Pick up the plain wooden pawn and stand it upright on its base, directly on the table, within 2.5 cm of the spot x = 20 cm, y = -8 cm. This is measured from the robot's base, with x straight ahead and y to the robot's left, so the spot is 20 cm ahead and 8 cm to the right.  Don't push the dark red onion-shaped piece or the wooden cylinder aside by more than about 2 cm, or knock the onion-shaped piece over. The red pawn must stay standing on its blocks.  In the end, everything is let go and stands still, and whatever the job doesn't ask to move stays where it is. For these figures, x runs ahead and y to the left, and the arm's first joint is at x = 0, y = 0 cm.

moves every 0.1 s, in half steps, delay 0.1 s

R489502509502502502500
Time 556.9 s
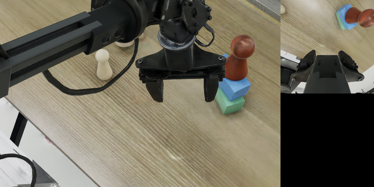C562 R514623313517598488402518503051

R482502516502506500500
R454504543506516503500
R432508563511526509500
R417514573514530515500
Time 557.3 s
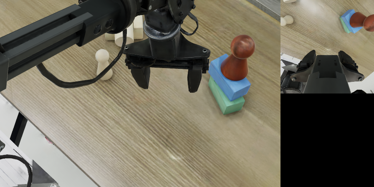C562 R507624319514599490402515515051

R416516577516532514500
R429520570513524509500
R442524560511516505500
R468524540508508501500
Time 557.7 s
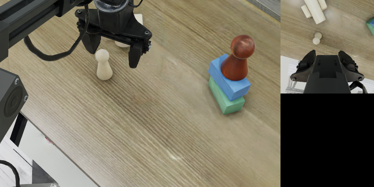C562 R490628333501600495407503537051

R486522522
R499510510
R502504504
R504500504
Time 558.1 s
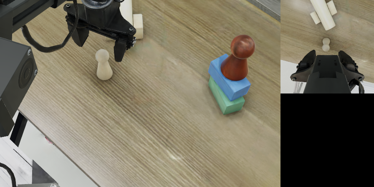C562 R487632337500600497408501538051

R506498503
R506498501
R504500502
R504498502
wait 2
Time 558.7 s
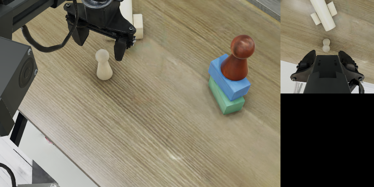C562 R487632337501600498408501538051

R502518500
R498536500
R496548496498500500492
R495554492496500500492
R495540492496498500490
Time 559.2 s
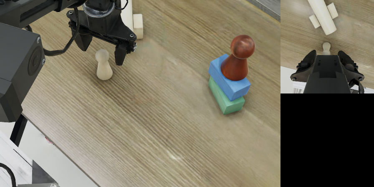C562 R487638338502600501408501539046

R497528494496498500494
R498514496498500500472
R497508494498500500474
R497504494498498500485
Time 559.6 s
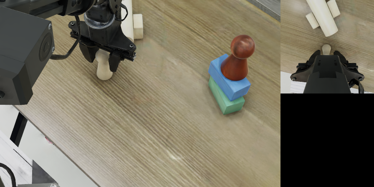C562 R487642338501600500408501539024

R498502496498498500494
R498502496498498500494
R498504496498498500494
R500488496498500500504
R498472498
R503462490
R511450487
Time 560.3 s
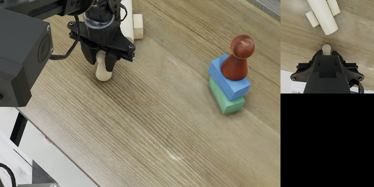C562 R486641337501600498408501539019

R516458484
R516472482
R515484488
R508490495
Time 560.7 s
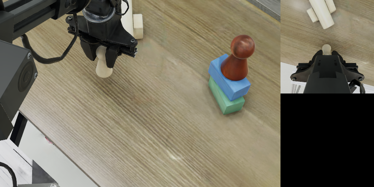C562 R488635335501600500408501538019

R504494496
R504494498
R504496496
R504494498
R504494500
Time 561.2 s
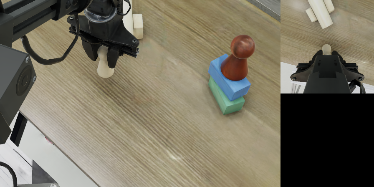C562 R488634334501600499408501538019

R502496500
hold
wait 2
R509496487
R518492476
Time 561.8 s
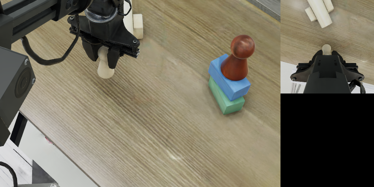C562 R488634334501600499408501538019

R535490448
R546492425
R557500408498508502500
R560506403500508502500
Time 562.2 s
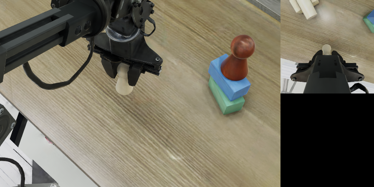C562 R497631323502600500407502537019

R560516401500508500500
R560524405500508500500
R550532422
R540536439502506500500
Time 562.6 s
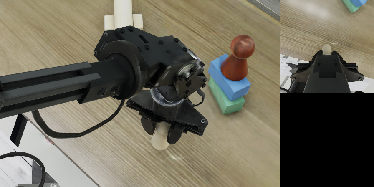C562 R509634304502600498408502538019

R522540465
R510540483
R500532496
R498526498
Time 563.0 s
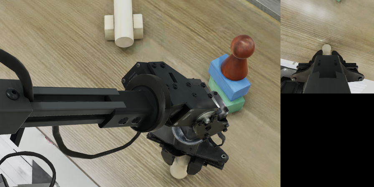C562 R514640297502600499408503539019

R498516500
R498510502
R498508500
R498506502
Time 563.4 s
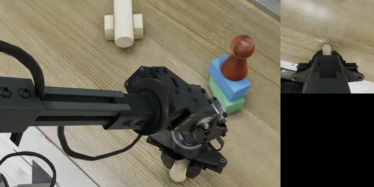C562 R514642297502600499408502539019

R498506502
R498508502
R498506500
hold
hold
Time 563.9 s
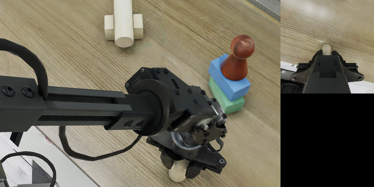C562 R514642297502600499408502540019

hold
R500500500500500500514
R500500500500500500514
R500500500500500500510
hold
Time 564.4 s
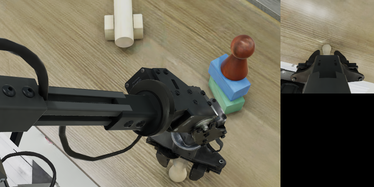C562 R514642297502600499408502540031

hold
hold
hold
R500490500500500500514
R500478500500500500514
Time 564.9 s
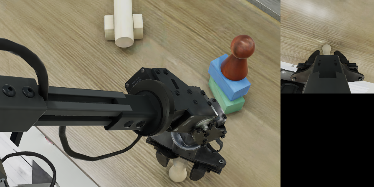C562 R514643297502600499408502540035

R500456500500500500513
R500438500500500500506
R506434503
R508438503
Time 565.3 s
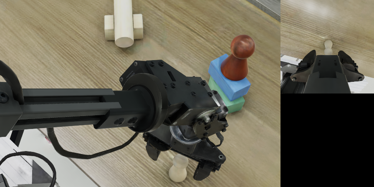C562 R513636297499600499408500540050

R506454501
R506468501
R504482502
R504488502
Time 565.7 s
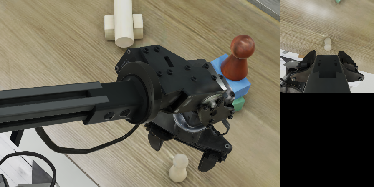C562 R513630297500600499408500540050

R502490502
R502490502
R502490500
R502492500
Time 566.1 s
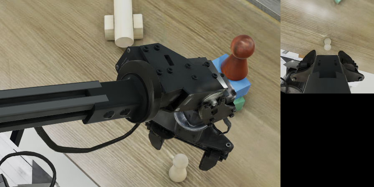C562 R514629297500600499408501540050

hold
hold
hold
hold
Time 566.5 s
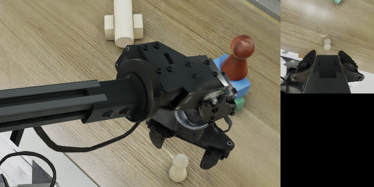C562 R514628297501600500408501540050

hold
hold
hold
hold
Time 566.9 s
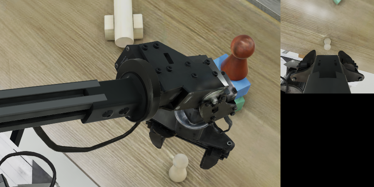C562 R514628297501600500408501540050

hold
hold
hold
hold
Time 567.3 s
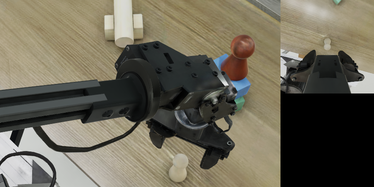C562 R514628297501600500408501540050

hold
hold
hold
hold
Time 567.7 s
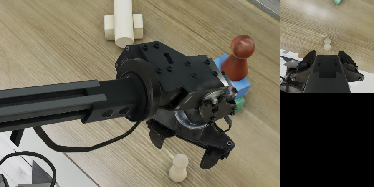C562 R514628297501600500408501540050

done
